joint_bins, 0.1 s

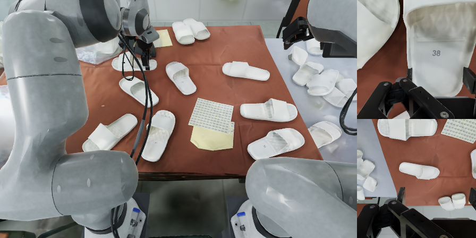R joints -5 -63 -6 -161 -1 127 -7, 352 -287 399, 49 1 -87, 0 100 1, 87. L joints 10 46 -14 -86 13 130 83, 710 211 49, 0 0 -100, 100 0 0, 71. Camera -111 12 710, 58 4 -81, 4 -100 -2

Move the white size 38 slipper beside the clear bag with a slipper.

128 128 128 128 128 128 128 254 128 130 128 130 128 127 130 94
